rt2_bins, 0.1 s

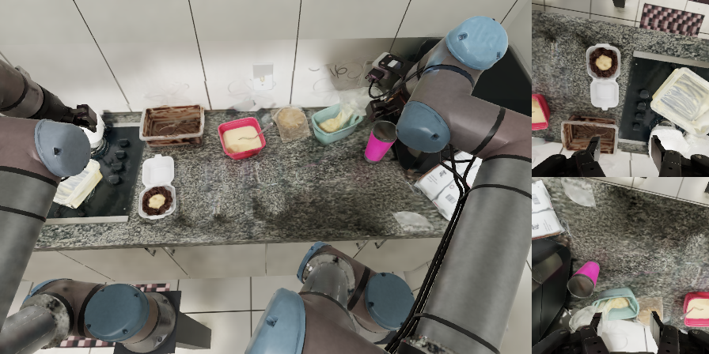R 400 -329 394, 42 2 -91, -19 98 -6, 58. L 376 404 393, 39 3 -92, -15 99 -3, 61. Camera -102 -18 932, 52 -2 -85, -4 -100 0

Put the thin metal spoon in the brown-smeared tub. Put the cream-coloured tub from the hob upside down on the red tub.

0 138 144 117 122 133 147 84 128 145 115 124 138 142 80
